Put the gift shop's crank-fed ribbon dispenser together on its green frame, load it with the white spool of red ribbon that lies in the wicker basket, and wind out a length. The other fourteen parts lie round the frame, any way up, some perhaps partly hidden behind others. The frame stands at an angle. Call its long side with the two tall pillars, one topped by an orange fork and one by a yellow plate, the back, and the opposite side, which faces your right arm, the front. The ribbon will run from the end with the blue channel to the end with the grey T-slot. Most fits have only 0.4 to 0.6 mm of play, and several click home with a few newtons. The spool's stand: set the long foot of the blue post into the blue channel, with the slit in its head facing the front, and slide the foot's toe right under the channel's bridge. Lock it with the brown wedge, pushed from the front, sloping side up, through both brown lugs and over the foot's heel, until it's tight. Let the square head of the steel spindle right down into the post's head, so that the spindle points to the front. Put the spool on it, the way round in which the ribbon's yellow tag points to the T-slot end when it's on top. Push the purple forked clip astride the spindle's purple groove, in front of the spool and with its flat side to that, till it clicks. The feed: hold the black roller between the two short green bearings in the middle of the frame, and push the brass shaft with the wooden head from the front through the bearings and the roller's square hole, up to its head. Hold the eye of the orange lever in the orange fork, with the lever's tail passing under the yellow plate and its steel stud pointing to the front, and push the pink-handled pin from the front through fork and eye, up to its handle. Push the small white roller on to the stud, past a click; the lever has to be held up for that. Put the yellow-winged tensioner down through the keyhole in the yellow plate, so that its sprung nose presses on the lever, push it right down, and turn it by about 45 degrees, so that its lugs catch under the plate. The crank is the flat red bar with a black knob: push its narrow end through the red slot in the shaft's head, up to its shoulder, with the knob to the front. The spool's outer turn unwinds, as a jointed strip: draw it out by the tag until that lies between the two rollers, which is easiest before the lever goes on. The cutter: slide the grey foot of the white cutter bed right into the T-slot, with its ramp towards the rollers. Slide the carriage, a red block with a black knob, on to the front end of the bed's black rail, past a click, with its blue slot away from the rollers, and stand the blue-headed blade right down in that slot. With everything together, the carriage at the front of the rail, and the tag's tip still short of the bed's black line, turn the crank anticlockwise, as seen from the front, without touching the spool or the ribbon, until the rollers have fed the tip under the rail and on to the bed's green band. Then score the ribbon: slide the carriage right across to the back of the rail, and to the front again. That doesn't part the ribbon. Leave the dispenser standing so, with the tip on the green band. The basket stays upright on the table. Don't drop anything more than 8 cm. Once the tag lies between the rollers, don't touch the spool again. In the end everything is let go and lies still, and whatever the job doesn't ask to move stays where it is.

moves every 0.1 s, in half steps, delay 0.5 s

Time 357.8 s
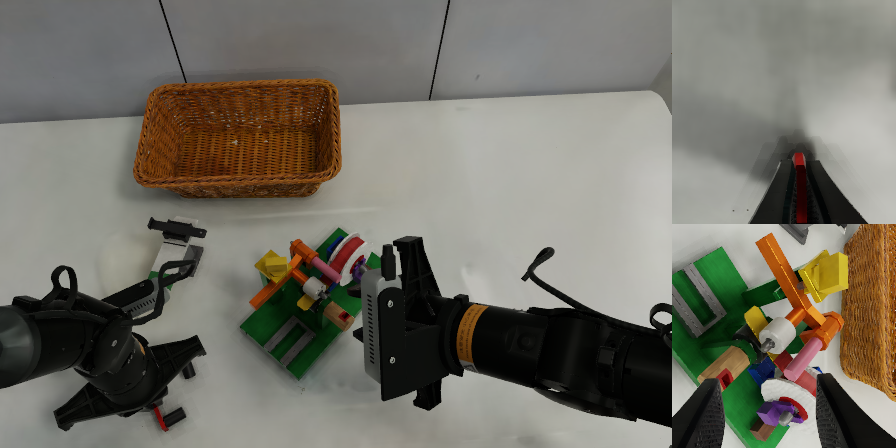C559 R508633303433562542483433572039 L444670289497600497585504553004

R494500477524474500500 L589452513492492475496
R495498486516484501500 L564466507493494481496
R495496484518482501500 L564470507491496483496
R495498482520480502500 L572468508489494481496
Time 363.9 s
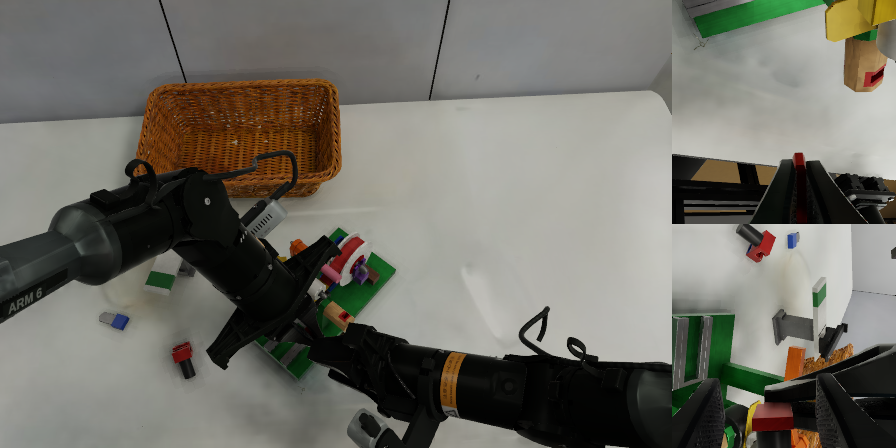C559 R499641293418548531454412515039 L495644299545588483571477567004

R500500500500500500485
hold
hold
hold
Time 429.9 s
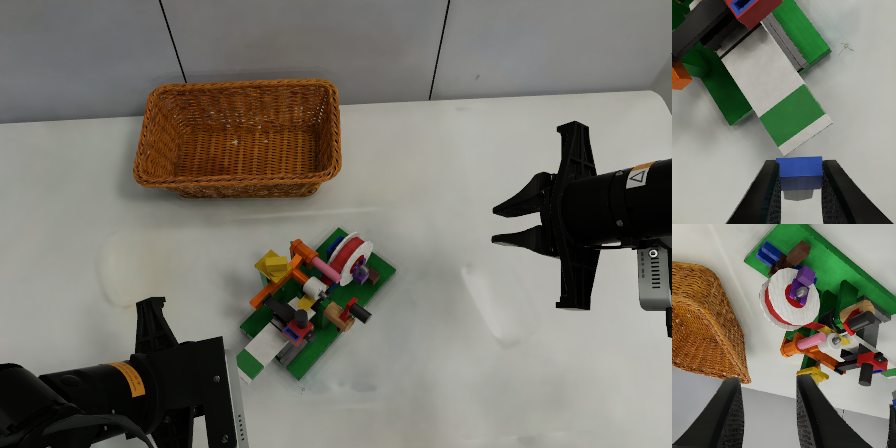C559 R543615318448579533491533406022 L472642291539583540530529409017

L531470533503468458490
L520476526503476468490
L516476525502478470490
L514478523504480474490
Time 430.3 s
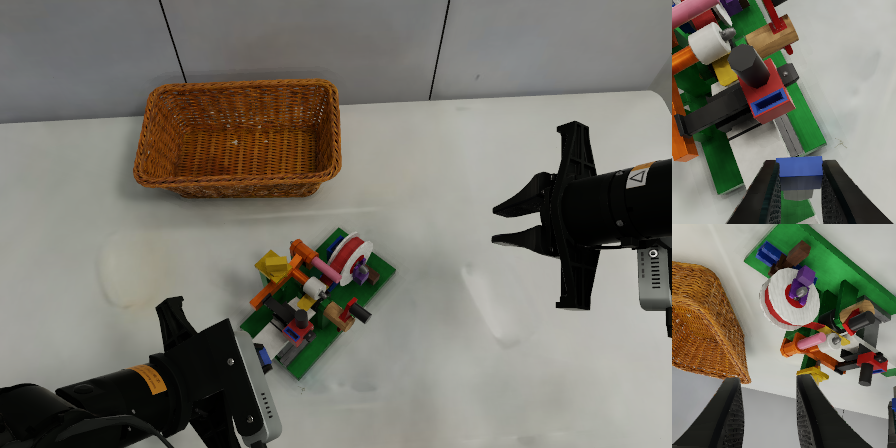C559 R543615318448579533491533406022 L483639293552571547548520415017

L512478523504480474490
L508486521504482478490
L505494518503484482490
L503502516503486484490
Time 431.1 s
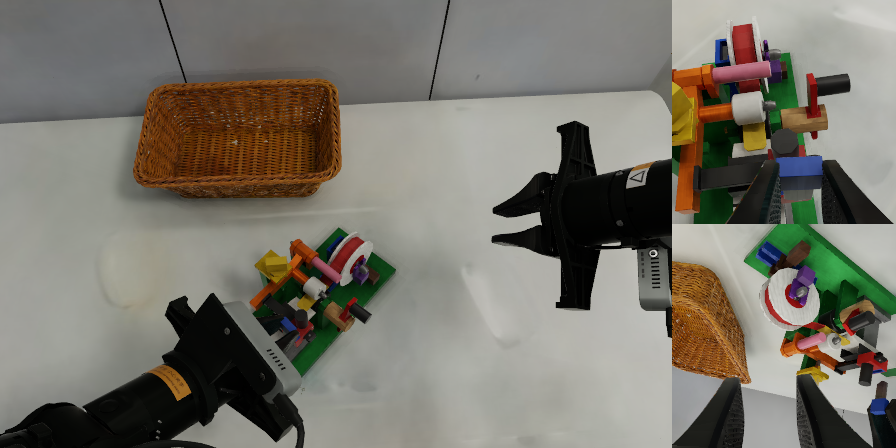C559 R543615318448579533491533406022 L488635300557555561572504430017

L504488506504498496490
L504488506
L504488504
L502490504
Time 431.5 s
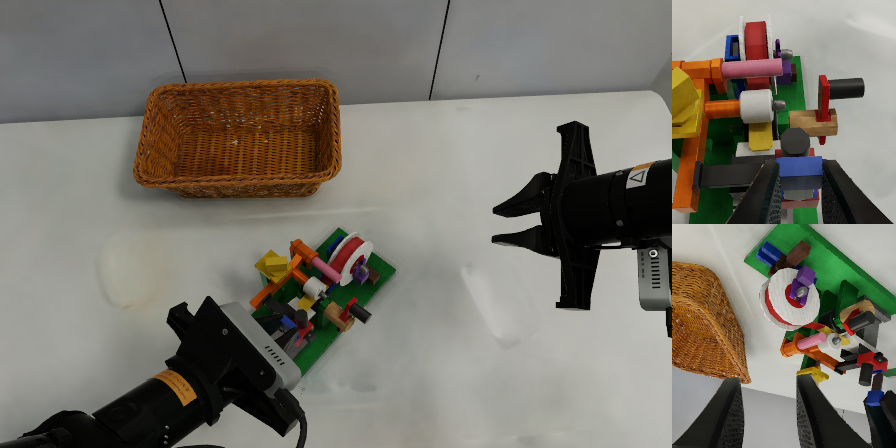C559 R543615318448579533491533406022 L488637301556553564575501434017

L502492504
L502494502
L502496502
hold
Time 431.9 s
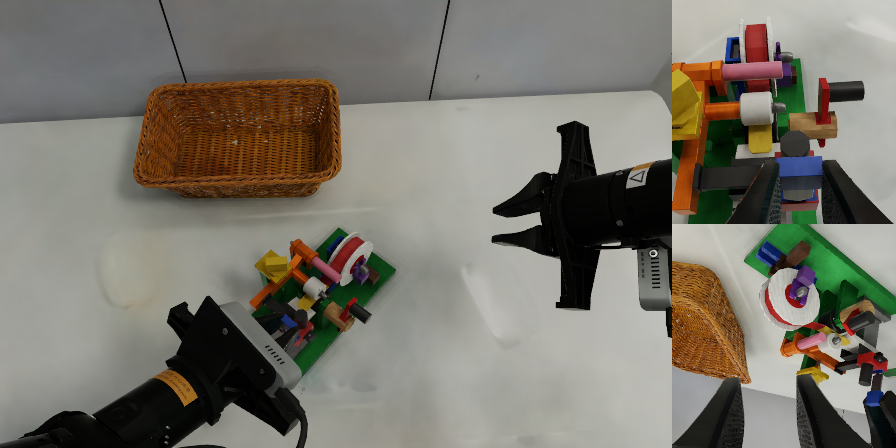C559 R543615318448579533491533406022 L488637301556552565576501435017

L502496502
hold
hold
L500500500
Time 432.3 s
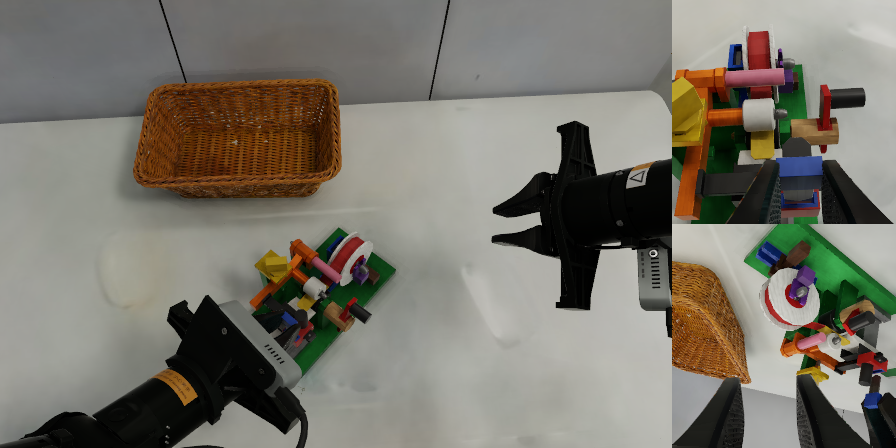C559 R543615318448579533491533406022 L488636301556551566576501435017

L498502498500500498490
hold
L496504498
L496508496
L494510496
L494512496
L494516496
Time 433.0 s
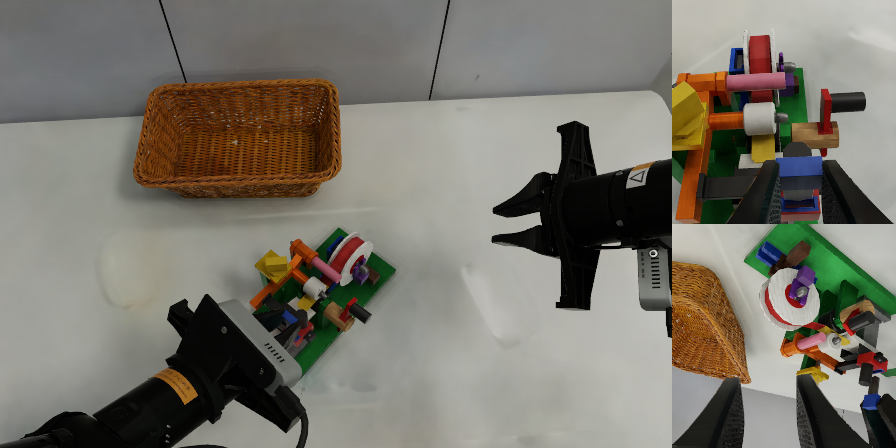C559 R543615318448579533491533406022 L489636302556550566576500435017

L496516498
L496516498
L496516500
L496516500
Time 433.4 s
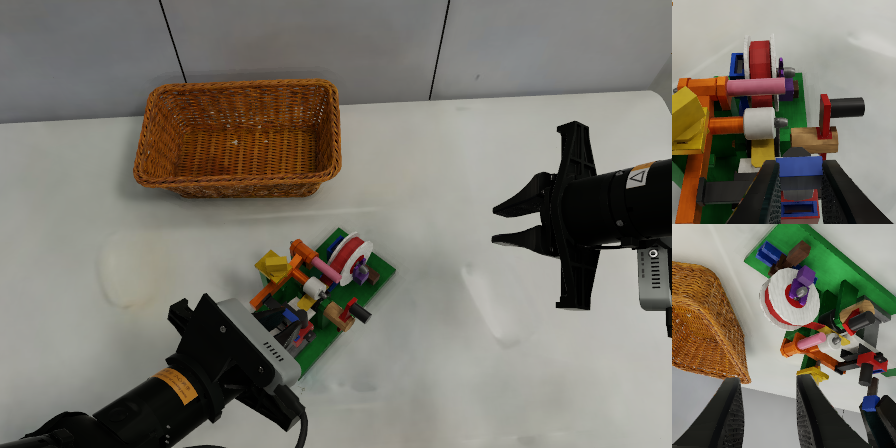C559 R543615318448579533491533406022 L489635302556549566576500435017

L496512500
L496508500
L496510498
L494510498
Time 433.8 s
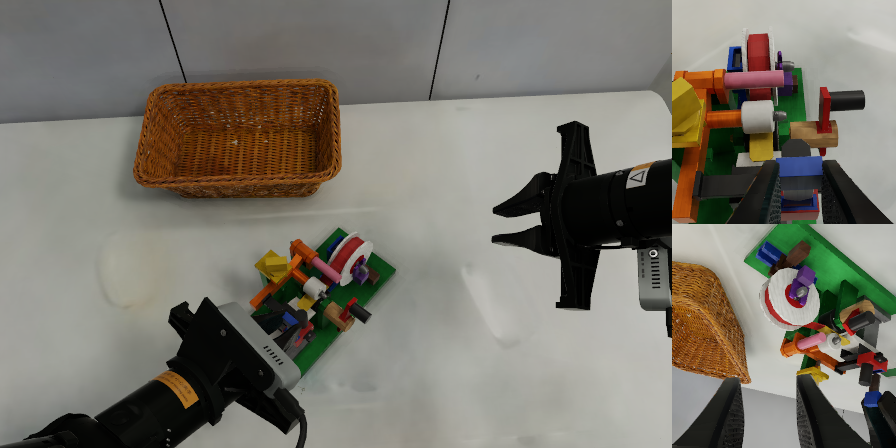C559 R543615318448579533491533406022 L489637302557549566576500435017

L494508498
L496508498
L496508498
L498506498
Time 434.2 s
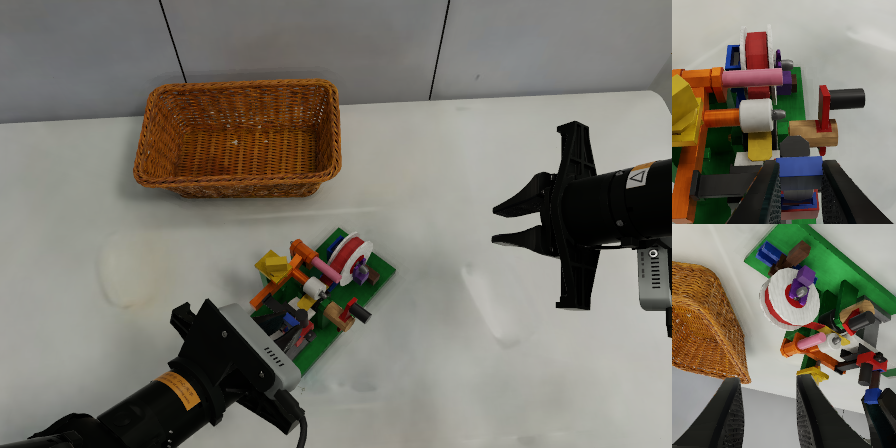C559 R543615318448579533491533406022 L489638302557549566576500435017

L498506498
hold
hold
hold
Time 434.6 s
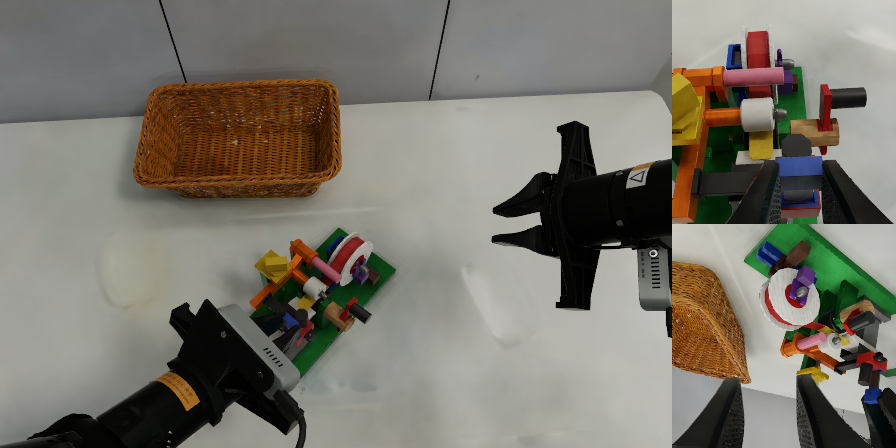C559 R543615318448579533491533406022 L489638302557549566576500435017

L500506500
L500512500502500498490
L500512500
L502510500
L502510500
L502510502
L504510500504500496490
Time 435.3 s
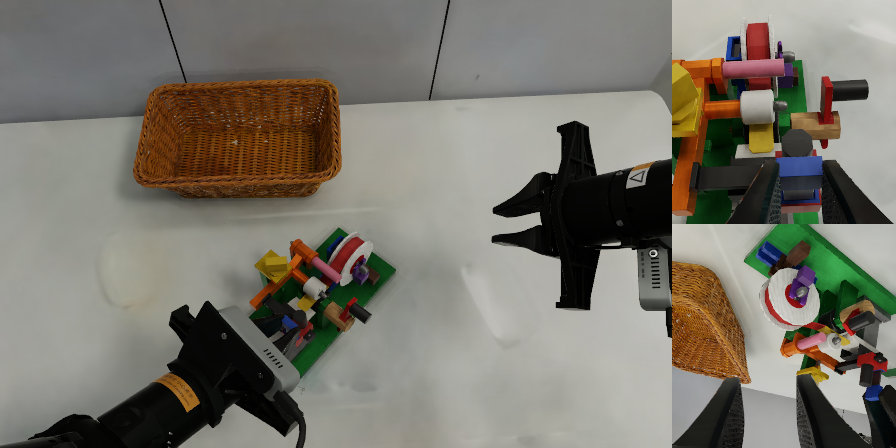C559 R543615318448579533491533406022 L488639301556550566576500435017

L504510500504500494490
L504506500504500494490
L504504498
L502502498
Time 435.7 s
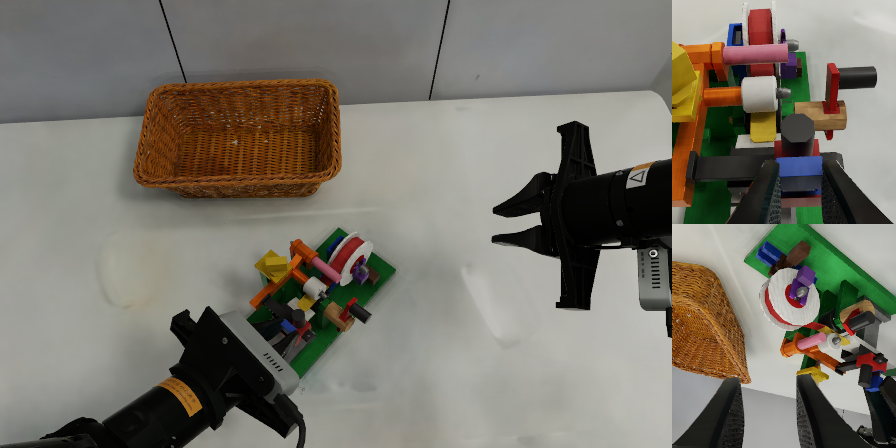C559 R543615318448579533491533406022 L488642302556550566576500436017

L502502496
L500502496
L500502496
L502502496
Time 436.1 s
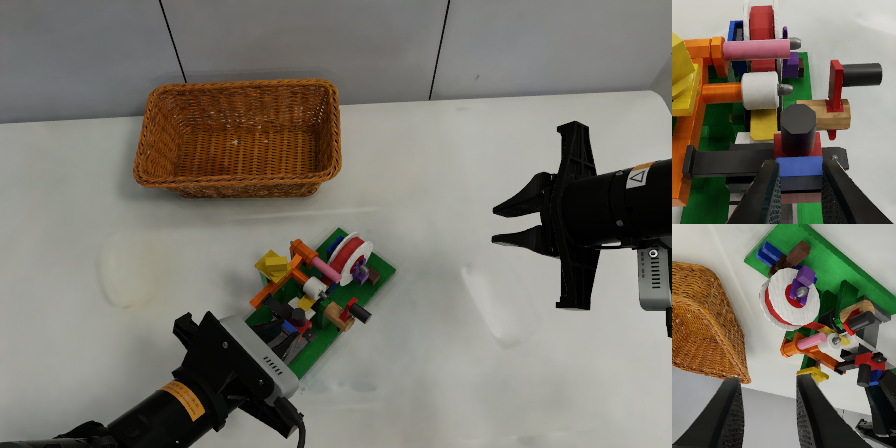C559 R543615318448579533491533406022 L488644302556548568577500436017

L502502498
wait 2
L500502498500502500514
L500502498500502500509
L500502500500502502507
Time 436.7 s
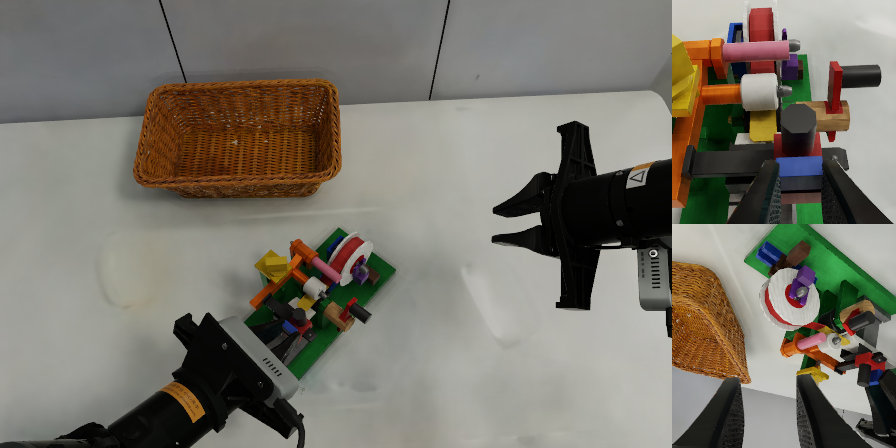C559 R543615318448579533491533406022 L488644302557547568577500436017

hold
hold
hold
L494492496500498500500
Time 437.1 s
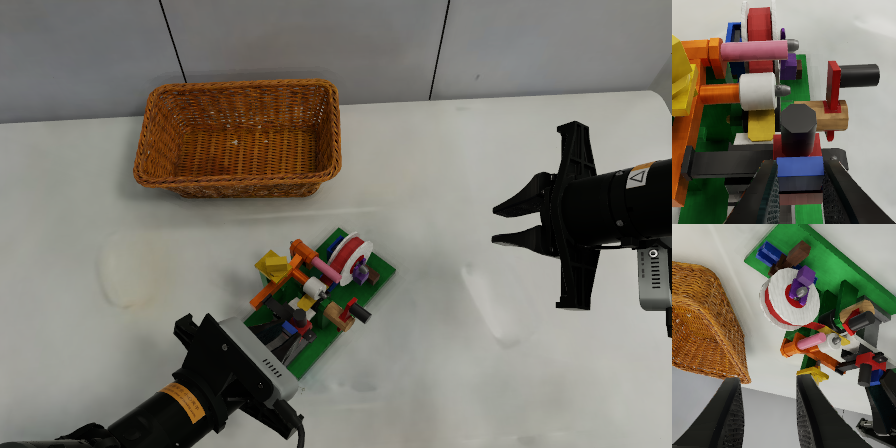C559 R543615318448579533491533406022 L488644302557547567576500435022

L489488491
L483484487
L483484485
L483484483
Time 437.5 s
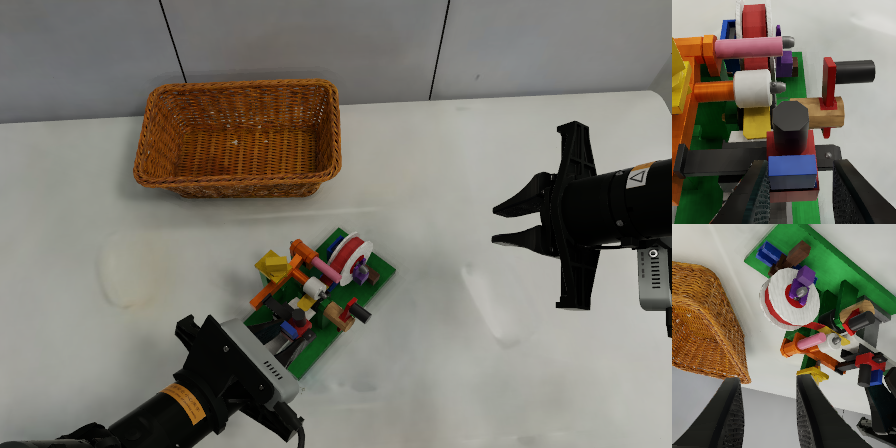C559 R543615318448579533491533406022 L488644301557547567576500435026

L483484483
L489480491
L494478498498498500500
L511472515498500502500
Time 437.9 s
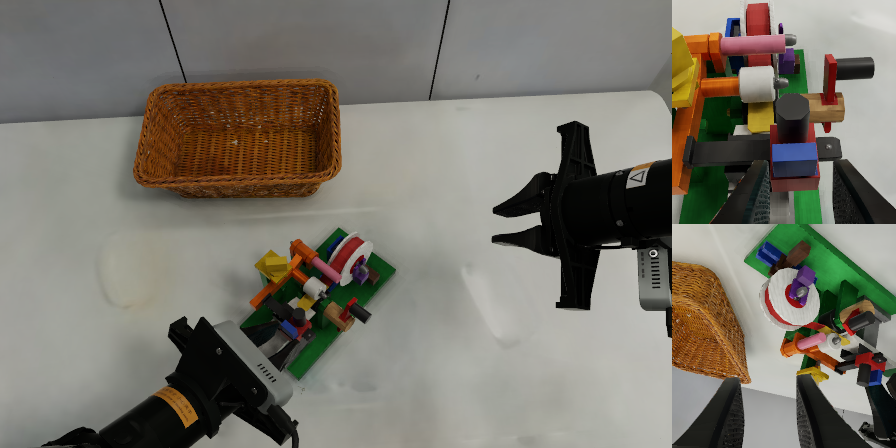C559 R543615318448579533491533406022 L487643300557548567576500435026

L526462530496500504500
L522468528
L513478517
L503488508
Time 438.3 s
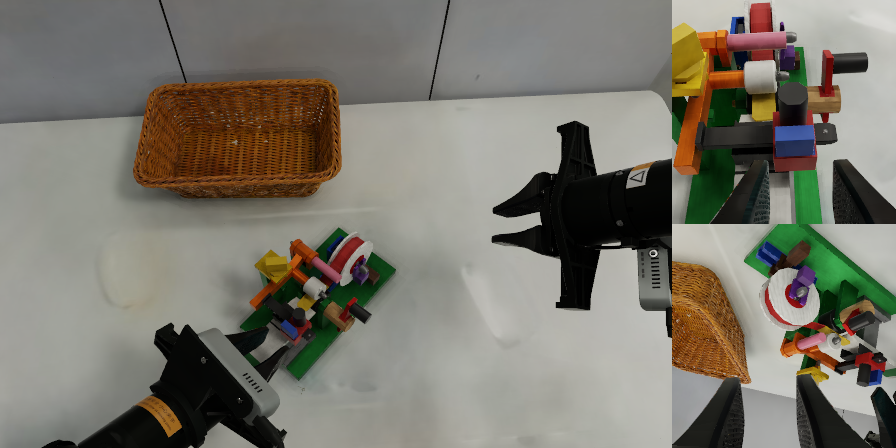C559 R543615318448579533491533406022 L484641298557548567576500435026

L504488506
L504486506
L504486506
L504488504
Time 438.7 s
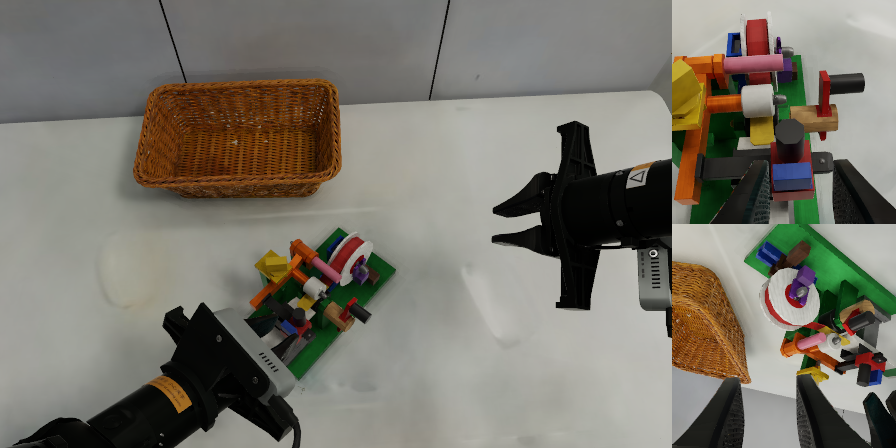C559 R543615318448579533491533406022 L487638300556552565575501434026

L502492502
L500494502
hold
hold
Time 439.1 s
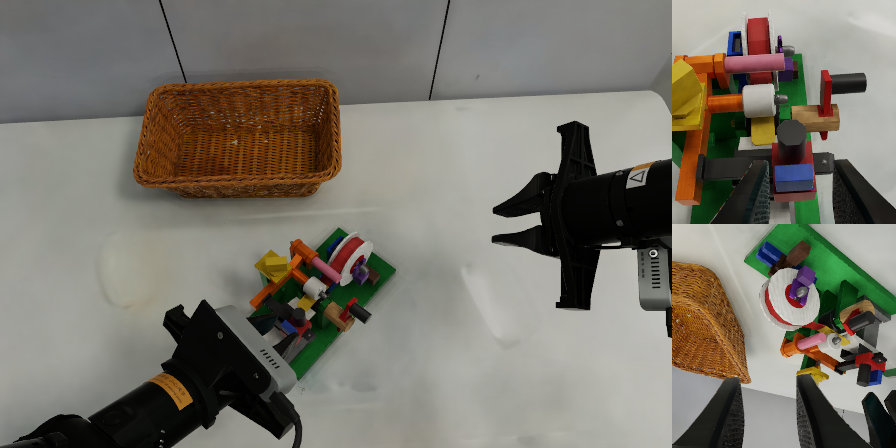C559 R543615318448579533491533406022 L487638301556552565575501434026

hold
hold
L509508511500500500494
L514514521500498498494
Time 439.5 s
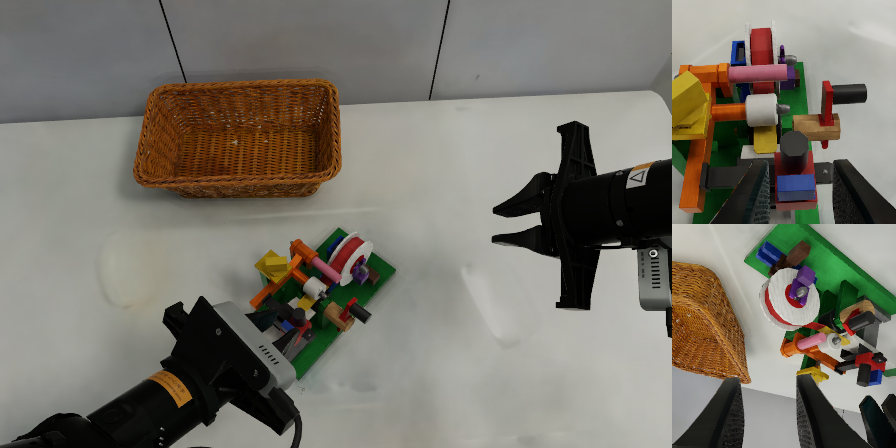C559 R543615318448579533491533406022 L487636301556551565576500435026

L514514521
L516510521
L518508520
L519510518
L513506513
L512502505
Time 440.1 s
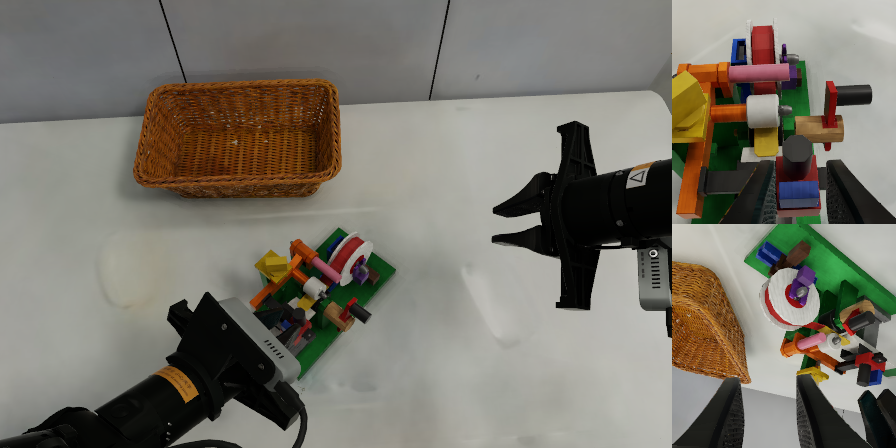C559 R543615318448579533491533406022 L488638303555552565576500436021

L514500497
L515500493
L517500491
L513500493
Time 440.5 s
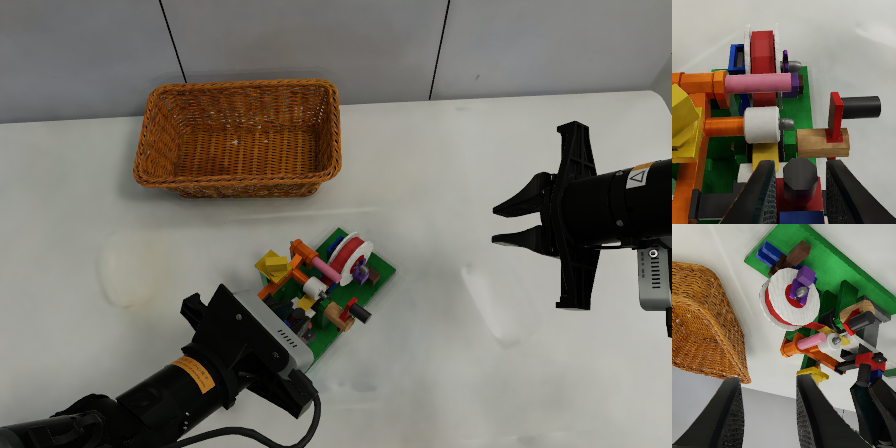C559 R543615318448579533491533406022 L491640305555551566577499436021

L508502497
L506502498
L504502500
hold
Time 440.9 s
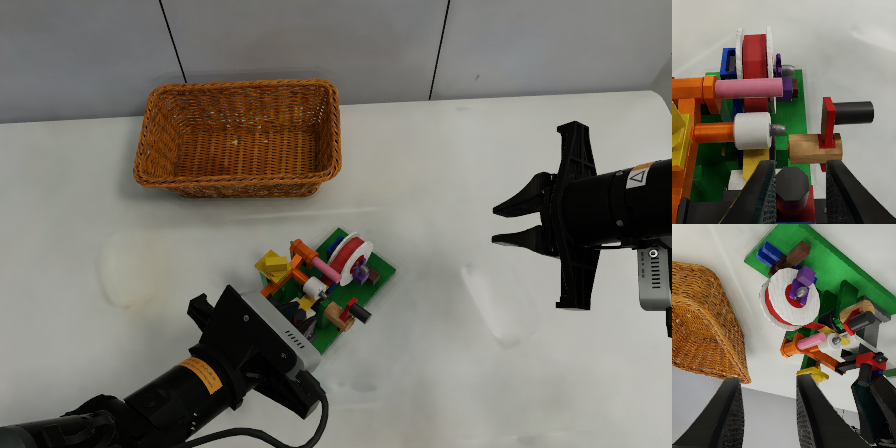C559 R543615318448579533491533406022 L492640305556551566577499436021

hold
hold
hold
hold
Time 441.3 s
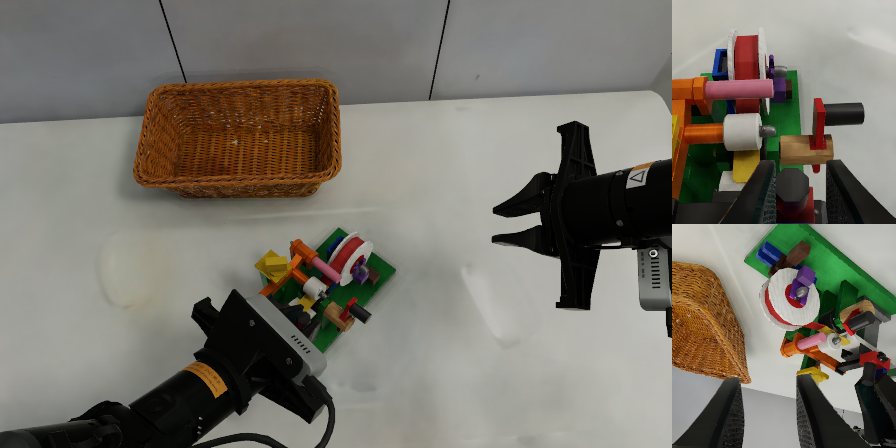C559 R543615318448579533491533406022 L493640304555551566577499436021

hold
hold
hold
R515516509507498487500 L492496497
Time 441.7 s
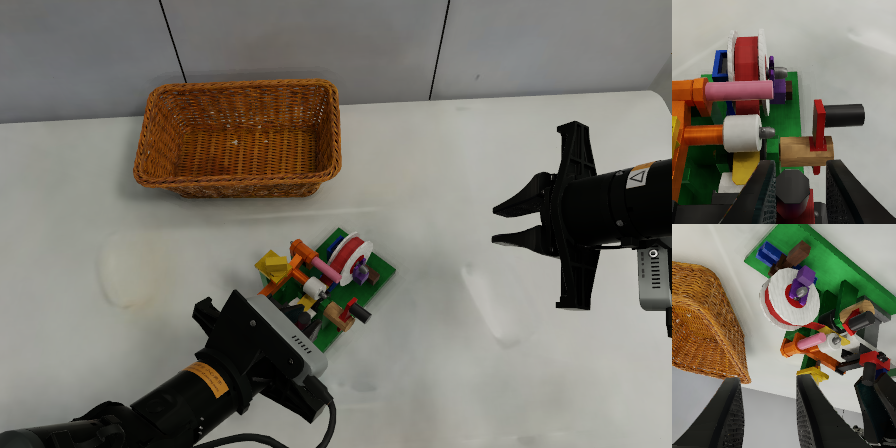C559 R543615318448579533491533406022 L494640304555551566577500436021

R532534521514498475500 L482492495
R548544530521496464500 L479488488
R553552534523494458500 L476488480
R551548534526490456500 L482486468494506502500
R549544534528486456500 L489482457492512501500
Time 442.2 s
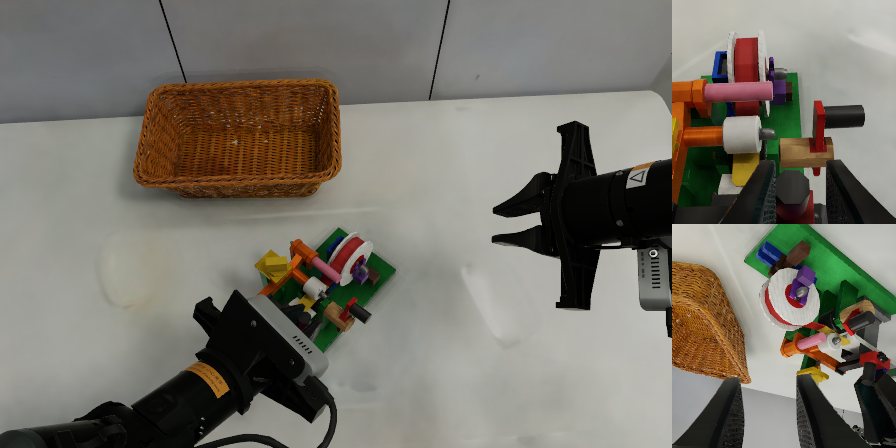C559 R543615318448579533491533406022 L494640304555550566577500436021

R545540534527484458500 L499478444490524505500
R541536533527482458500 L501476434489534511500
R535530533525478460500 L485482443492534523500
R529526532525476460500 L467484457495530532500
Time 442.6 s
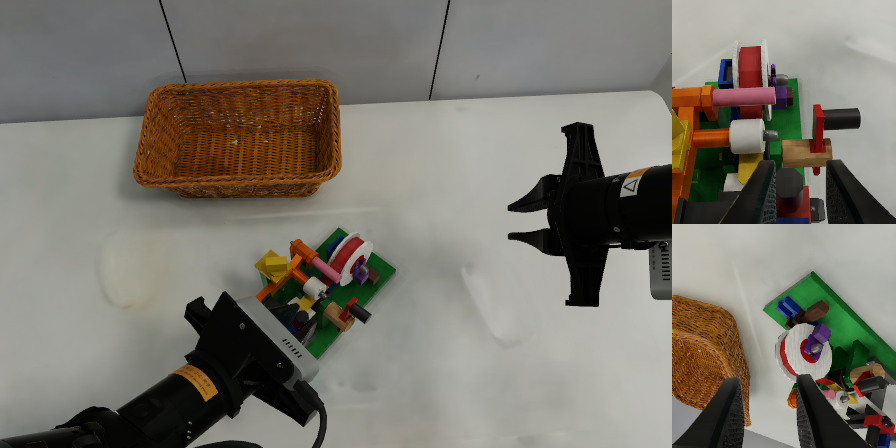C559 R550620323462583541500544410022 L492637303557549567576500435021

R522522532525474460500 L441488481501516538500
R516520529525472462500 L424492496505506543500
R508516527525472464500 L411492513509494543500
R502514524525470468500 L404488524513484541500
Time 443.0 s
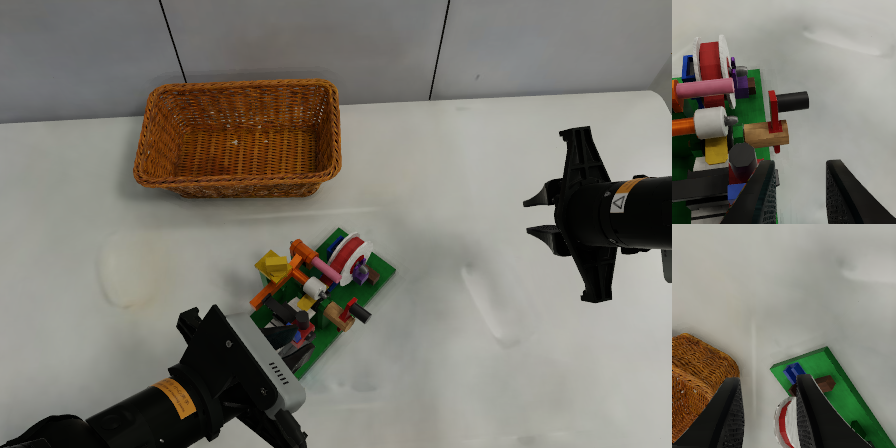C559 R557625328477582552518556419022 L492632294564553556567498426021

R499514518516476475500 L424490524510484529500
R493514515516476477500 L424486526510480525500
R489514517516474475500 L420480528512478523500
R489514513514476479500 L428480524511478519500
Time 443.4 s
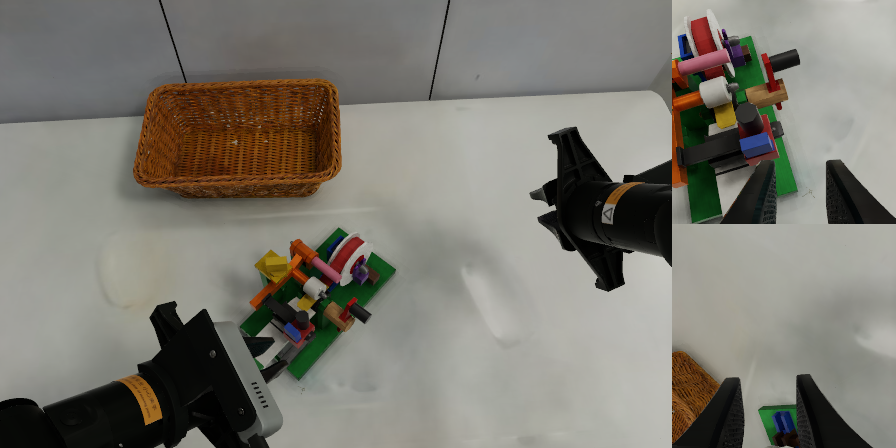C559 R560626333485577562539562432022 L485629291558564550558511419021

R481514515516474479500 L453486516507484513500
R475516516518468477500 L473494508502490506500
R463518515520462476500 L484496505500494502500
R455520512520458476500 L488496503
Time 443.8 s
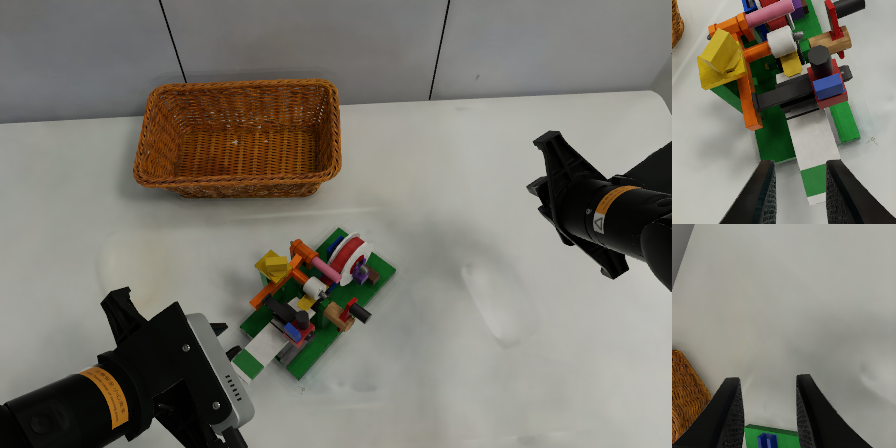C559 R560626336487572568556562445022 L473627294543569558560526424021

R445522506518454479500 L490496501
R440526501516454481500 L492496501
R435530491513452483500 L492498499
R431532484513450483500 L494500500
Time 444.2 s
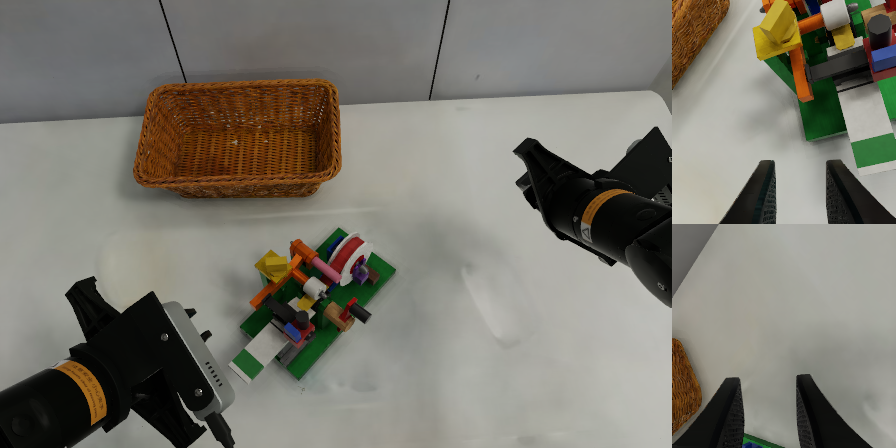C559 R557627339484566573570560461022 L467626297535569563562533429021

R428534474511448485500
R428536466509448487500
R427540456507448491500
R428542448503446492500
